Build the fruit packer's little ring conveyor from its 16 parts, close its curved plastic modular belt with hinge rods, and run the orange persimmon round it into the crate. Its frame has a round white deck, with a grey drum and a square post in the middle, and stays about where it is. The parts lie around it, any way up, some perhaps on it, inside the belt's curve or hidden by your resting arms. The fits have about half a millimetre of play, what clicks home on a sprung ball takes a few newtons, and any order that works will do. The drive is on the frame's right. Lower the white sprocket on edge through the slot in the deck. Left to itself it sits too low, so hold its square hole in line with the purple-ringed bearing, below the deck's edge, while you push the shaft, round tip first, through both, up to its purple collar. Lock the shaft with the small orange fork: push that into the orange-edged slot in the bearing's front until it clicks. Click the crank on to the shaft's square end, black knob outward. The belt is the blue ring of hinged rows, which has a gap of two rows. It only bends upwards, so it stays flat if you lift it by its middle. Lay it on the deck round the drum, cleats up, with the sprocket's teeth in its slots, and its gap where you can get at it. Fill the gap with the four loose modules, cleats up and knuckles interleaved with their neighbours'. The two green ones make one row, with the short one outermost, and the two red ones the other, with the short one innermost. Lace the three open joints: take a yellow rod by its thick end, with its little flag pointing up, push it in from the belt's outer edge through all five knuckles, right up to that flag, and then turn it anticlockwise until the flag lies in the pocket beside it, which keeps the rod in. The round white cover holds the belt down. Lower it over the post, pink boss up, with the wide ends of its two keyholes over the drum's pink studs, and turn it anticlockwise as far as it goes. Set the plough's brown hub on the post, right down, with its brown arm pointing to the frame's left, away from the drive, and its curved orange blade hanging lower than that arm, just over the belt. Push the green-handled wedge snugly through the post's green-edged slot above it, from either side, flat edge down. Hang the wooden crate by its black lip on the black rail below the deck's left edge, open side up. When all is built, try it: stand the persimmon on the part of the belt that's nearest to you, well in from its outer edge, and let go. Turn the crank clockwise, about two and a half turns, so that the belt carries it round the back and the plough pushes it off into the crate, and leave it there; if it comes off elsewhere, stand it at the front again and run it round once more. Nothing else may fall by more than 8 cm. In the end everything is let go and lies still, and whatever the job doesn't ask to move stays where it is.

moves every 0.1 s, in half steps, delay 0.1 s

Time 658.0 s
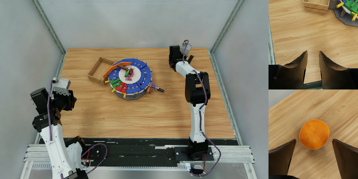C560 R582723440554550567578500437087 L420685349519553583597502477026

R515522514 L516490495498508497500
R515522517 L516490495500508496500
R516518516 L516488495500508496500
R519512517 L516490495497508495500
R520506518 L517490497497508495500
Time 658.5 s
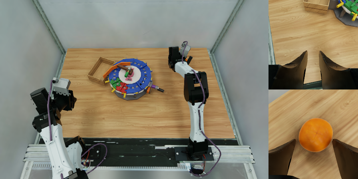C560 R582728441555551566577499437087 L420685349519553583597502477026

R517504518 L516490495500508496500
R516504519 L516488495500508496500
R514504520 L516488495500508496500
R511502519 L517492497497508495500
R511498515 L516490495497508495500
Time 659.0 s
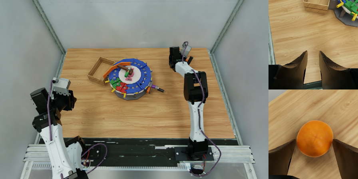C560 R584730442556551566577499436087 L420685349519553583597502477026

R509496511 L516490495500508496500
R509494511 L516490495500508496500
R509494511 L516488495500508496500
R508494509 L517492497497508495500
R505496509 L517492497497508495500
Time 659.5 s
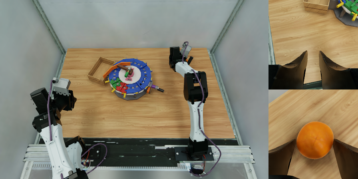C560 R585730443555550566577500436087 L420685349519553583597502477026

R501498506 L516490495499508494500
R498500504 L516490495500508496500
R497500502 L516490495500508496500
R497500502 L516490495498508497500
L517492497497508495500
L516492495497508495500
L516490495497508495500
L516490495500506496500
L516490495500508496500
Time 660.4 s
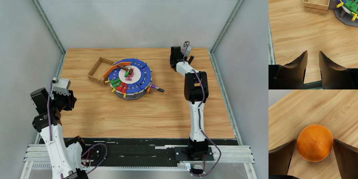C560 R585730444555550567577501437087 L420685349519553583597502477026

L516490495500508496500
L514492496497508495500
L517492497497508495500
L516492495497508495500
L516490495500508496500
L516490495500508496500
L516490495500508496500
L517492497497508495500
L517492497497508495500
R501502497499502498476 L517492497497508495500
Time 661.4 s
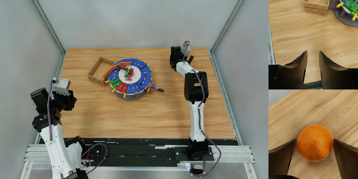C560 R585730444554550568578501437087 L420685349519553583597502477026

R501500497500502500476 L514490496500506496500
R502500499500502500482 L514490496500506496500
R502500499500502500487 L514490496500506496500
R502500499500502500487 L514492496498506497500
R502500499500502500487 L514492496498506497500
L514492496500506496500
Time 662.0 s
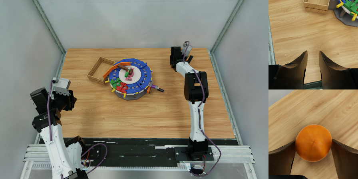C560 R585730444554550568578501437077 L420685349519553583597502477026

L511492496500506496500
L511492496498506497500
L514494496497506495500
L511492496498506497500
L511492496500506496500
L511492496500506496500
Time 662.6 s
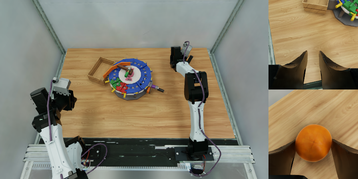C560 R585730444554550568578501437077 L420684349519553582597502476026

L512492497500506496500
L511492496498504497500
L511492496
L511492496
L510494497
L510494497
L509494495
L509494495
L507494496
L510494497
L510494497
L510494497
L507494496
L507494496
L510494497
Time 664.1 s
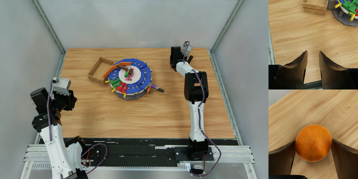C560 R585730444555550567577501436077 L421684349520553582597501476026

L510494497
L510494497
L507494496
R498486501 L510494497
R498474501 L510494497
R498444501 L510494497
R498416501 L507494496
R473396486504488500490 L507494496
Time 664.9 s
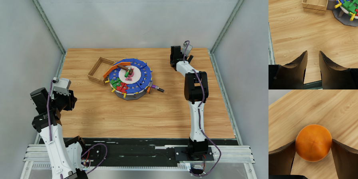C560 R585728444555552566577499436077 L421684349520553582597501476026

R447382469504476500490 L507494496
R424384454507466500490 L510494497
R409394451507458500490 L510494497
R397416454507452500490 L510494497
R395436459505450501490 L510494497
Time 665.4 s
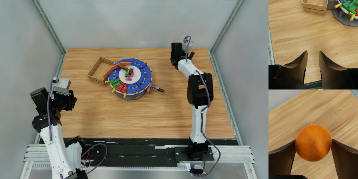C560 R578713435547552572584498446077 L421684349520553582597501476026

R400442459506452503490 L510494497
R402438460508452502490 L507494496
R401430458509452504490 L507496496
R400424459512450505490 L507496496
R400424459512450505490 L508496498
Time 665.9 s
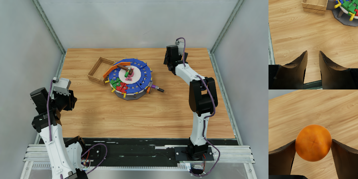C560 R563708426529554579594497467077 L421684348520553582597501476026

R399430455510450506490 L508494498
R398434453509452504490 L508494498
R399438450509452504490 L506496499
R401440446506450503490 L506496499
R404444443506450503490 L506496499
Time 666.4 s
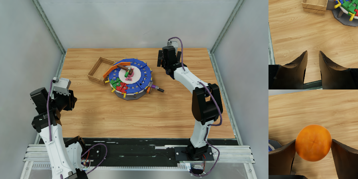C560 R547698418510552585599499489077 L421684348520553582597501476026

R406446442504452502490 L506496499
R405450437504452502490 L508496498
R403452434503450501490 L506496499
R407454432501450502490 L505498497
R409454431501450502490 L505500497
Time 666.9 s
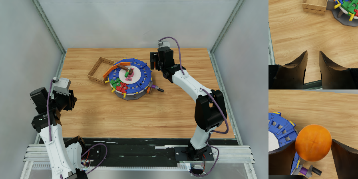C560 R532690410489551586599500512076 L421683348520553582597501475026

R409454431501450502490 L505500497
R409452431503450501490 L508498498
R406446430504450502490 L506498499
R405438433506450503490 L506498499
R406428434507450505490 L505498497
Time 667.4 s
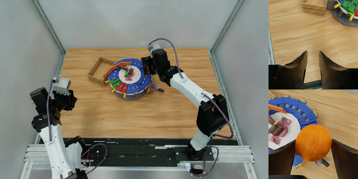C560 R518687399471554579594499535076 L421684348520553582597501475026

R404422435509450507490 L505498497
R406420434509450507490 L505498497
R409424431509450507490 L506498499
R409428428506450506490 L506498499
R408434426506450506490 L506498499
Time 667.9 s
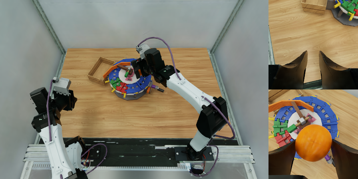C560 R503679390453553571583500555076 L421684348520553582597501475026

R409438428506450506490 L504498500
R419480436506454506490 L504498500
R430524444503458505490 L504498500
R440552454502464503490 L504498500
R454572464502472503490 L504498500
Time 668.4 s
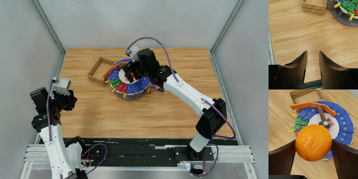C560 R492678381440553560571500570076 L421684348520553582597501475026

R461564477506478506490 L504498500
R467556487508482509490 L504498500
R470544492509484511490
R468530493509486511490
R469524495509486511490
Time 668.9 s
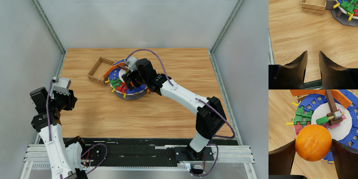C560 R491691379439555557569501573076 L421683348521553582597501475026

R471520494508486509490
R473518490508486509490
R475518489507486508490
R475518489507486508490
R475518489506486506490
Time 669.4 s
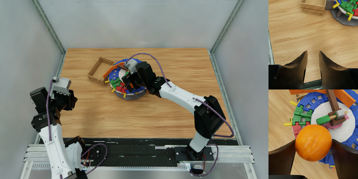C560 R490694380438553558569500573076 L422683348521553582597500474026

R477520488506486506490
R478516485504486507490
R478512485504486507490
R478504485504486507490
R478502485504486507490
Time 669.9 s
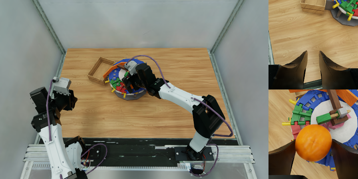C560 R490697380438553558569500573076 L422683348521553582597500474026

R478504485503486505490
R478504485503486505490
R478502485503486505490
R478502485503486505490
R478502485503486505490
R478502485503486505490
R478502485503486505490
R480502486503488505490
R484502488503490505490
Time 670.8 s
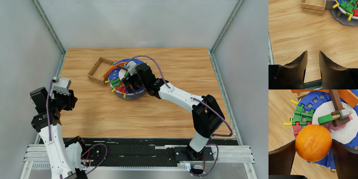C560 R488697379435551556566501575076 L422683348521553582597500475026

R491502493502494503490
hold
hold
hold
hold
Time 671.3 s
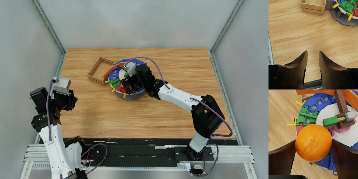C560 R487697378433550555564501577076 L422683348521553582597500475026

hold
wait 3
R500502500
R499504498
R497510499
R496514498
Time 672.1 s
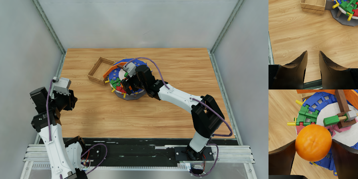C560 R487698378433550555564501577076 L422683348521553582597500475026

R495516499
R493520500
R493520500
R496518500
R497516502
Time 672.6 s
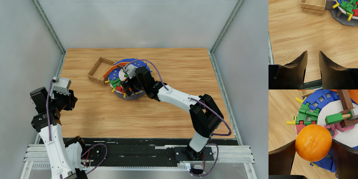C560 R486701378433550555563501577076 L422683348521553582597500475026

R498512501
R498512501
R498512501
R500512500
R500512500
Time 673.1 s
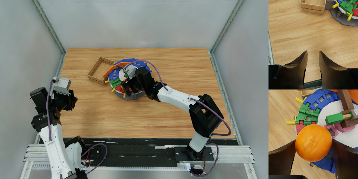C560 R486701378432549555563501577076 L422683348521553582597500475026

R500512500
R499512498
R500512500
R500512500
R499512498
R500512500
R500512500
R500512500
R499512498
R500512500
R500512500
R500512500
R500512500
R500512500
R500510500
R502510499
R502510496
R502510496
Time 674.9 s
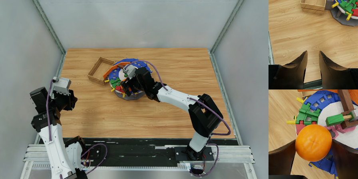C560 R486701378432548555563501577076 L422683348521553582597500475026

R505510493
R507510489
R507510489
R507510489
R507510489
R507510489495502496490
R509508488495502496490
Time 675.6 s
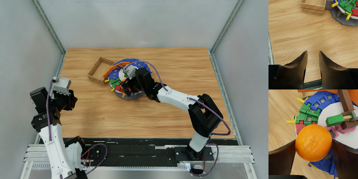C560 R485701378432547556563500577076 L422683348521553582597500475026

R509510488495502496490
R509510488495500496490
R509510488494500497490
R504504495496500498514
R500500500499500498512
R501500502499500498511
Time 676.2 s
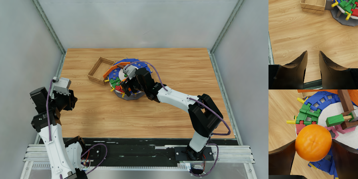C560 R485702378432547556563500577087 L422683348521553582597500475026

R503494501
R503486501
R503482501
R503482501
R503484501
R503482501
R503484501
R503484501
R503482501
R503484501
R503484501
R503484501
R503482501
R503482501
R503484501
R503484501
R503484501
R503484501
R503484501
R503484501
R501484502
R501484502
R501484502
R501484502
R503480498
